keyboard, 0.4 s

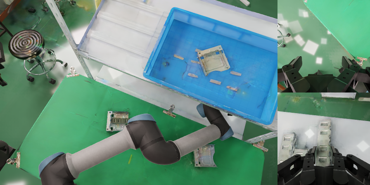R 577 1215 442, 52 85 7, -17 18 -97, 29. L -596 811 444, 0 100 -1, 39 -1 -92, 85. Camera 1135, 0 91 41, 100 0 0

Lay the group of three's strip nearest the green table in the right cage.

R> a15 r44 s17 i2 q1 l4 x29
